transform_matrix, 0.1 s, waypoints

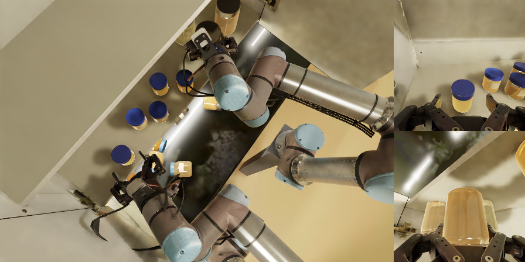R 490 -184 719, 63 -59 -50, 68 73 0, 81. L 443 271 692, 84 -20 -50, -23 -97 0, 88. Camera 233 227 1420, 14 -20 -97, -81 -59 0
right matrix: -0.363 0.682 0.635 0.490 0.342 0.732 -0.590 -0.184 -0.867 0.003 -0.499 0.719; gripper: 0.081
left matrix: 0.488 -0.226 0.843 0.443 -0.112 -0.974 -0.197 0.271 0.866 0.002 -0.501 0.692; gripper: 0.088

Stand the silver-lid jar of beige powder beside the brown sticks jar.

right matrix: -0.364 0.683 0.633 0.489 0.342 0.730 -0.592 -0.184 -0.867 0.001 -0.499 0.704; gripper: 0.040
left matrix: 0.487 -0.227 0.843 0.443 -0.114 -0.974 -0.196 0.271 0.866 -0.001 -0.500 0.691
